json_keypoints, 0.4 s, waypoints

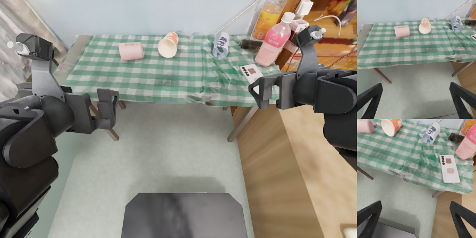R 486 -201 226, 72 19 -67, 26 -97 0, 99. L 423 201 269, 84 -10 -54, -12 -99 0, 99. Base. Camera 220 23 521, 50 0 -87, 0 -100 0
{"right": {"points": [399.9, -223.3, 306.8, 470.7, -142.9, 226.4, 501.3, -258.2, 226.5]}, "left": {"points": [322.6, 212.8, 333.3, 416.3, 141.6, 269.2, 430.2, 260.0, 268.8]}, "base": [0.0, 0.0, 0.000]}

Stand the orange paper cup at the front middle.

{"right": {"points": [399.7, -223.1, 306.5, 470.3, -142.4, 226.1, 501.1, -257.7, 226.1]}, "left": {"points": [322.7, 212.5, 333.2, 417.4, 142.3, 269.5, 430.5, 260.7, 269.9]}, "base": [20.8, -1.1, 0.006]}
